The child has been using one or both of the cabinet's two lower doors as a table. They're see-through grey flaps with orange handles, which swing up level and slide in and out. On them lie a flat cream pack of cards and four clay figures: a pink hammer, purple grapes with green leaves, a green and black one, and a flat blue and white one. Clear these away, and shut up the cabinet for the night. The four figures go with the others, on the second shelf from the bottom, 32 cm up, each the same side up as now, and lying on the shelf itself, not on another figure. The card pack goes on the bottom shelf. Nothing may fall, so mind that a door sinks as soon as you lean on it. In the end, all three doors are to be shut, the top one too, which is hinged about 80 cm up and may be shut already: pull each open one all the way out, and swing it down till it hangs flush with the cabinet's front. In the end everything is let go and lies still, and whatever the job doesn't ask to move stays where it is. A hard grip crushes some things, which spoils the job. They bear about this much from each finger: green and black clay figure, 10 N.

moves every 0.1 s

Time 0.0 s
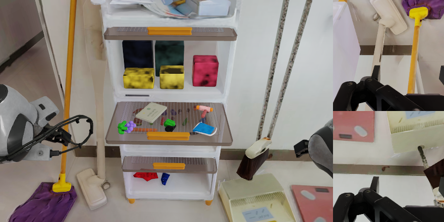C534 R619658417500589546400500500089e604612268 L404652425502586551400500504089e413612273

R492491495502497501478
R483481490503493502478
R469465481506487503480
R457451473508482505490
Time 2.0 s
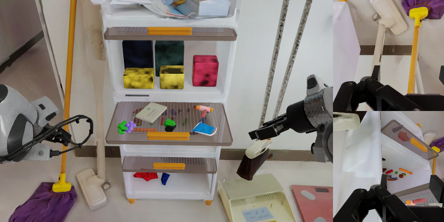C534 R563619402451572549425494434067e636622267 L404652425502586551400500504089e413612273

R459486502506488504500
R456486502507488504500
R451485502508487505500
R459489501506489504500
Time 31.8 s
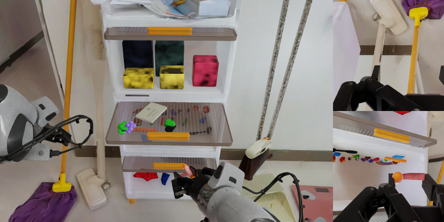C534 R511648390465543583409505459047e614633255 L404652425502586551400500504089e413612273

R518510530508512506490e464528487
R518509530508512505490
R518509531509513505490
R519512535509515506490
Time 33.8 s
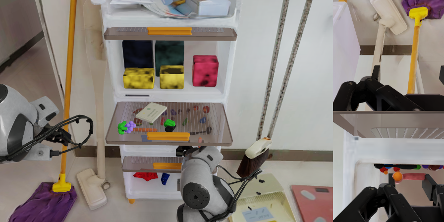C534 R526666445509531595400501510047e549638278 L404652425502586551400500504089e413612273

R493496521501496501490
R493495517501496500490
R494494513501496500490
R494495510502496499490
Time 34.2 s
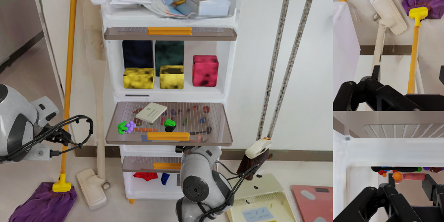C534 R526667450509532594400500509047e546635283 L404652425502586551400500504089e413612273

R495497508502497499490e494496510
R496499507502497499490
R496499507503497499490
R496500506503497499490
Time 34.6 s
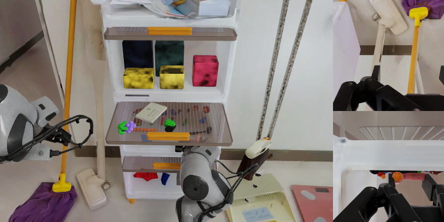C534 R525668452508531595400500508047e545634286 L404652425502586551400500504089e413612273

R497500504502497499490
R497500503
R498500501
R498500501
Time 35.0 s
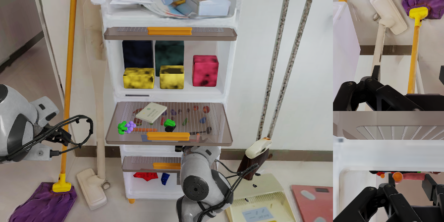C534 R525668453508531595400500508047e544635286 L404652425502586551400500504089e413612273

R498500501
R498500501
R498500500500498500514
R498500500500499500514
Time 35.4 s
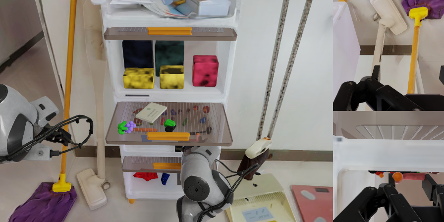C534 R525668453507530595400501507047e544634287 L404652425502586551400500504089e413612273

R499500499500499500514
R499498500500500500509
R500495500
R500495500
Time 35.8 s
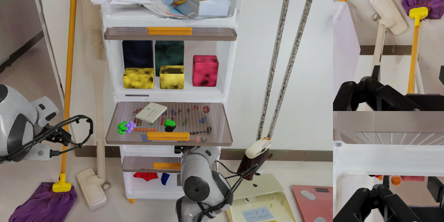C534 R524669453506531595400501506061e544633287 L404652425502586551400500504089e413612273

R500495500
R501495500
R501495500
R502495500
R502496500
R501497500
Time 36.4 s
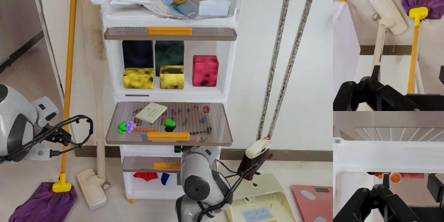C534 R524668453506531595400500506061e544633287 L404652425502586551400500504089e413612273

hold
hold
hold
hold
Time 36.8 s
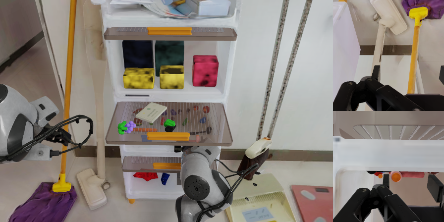C534 R524668453506531595400501506061e544634287 L404652425502586551400500504089e413612273

hold
hold
hold
hold
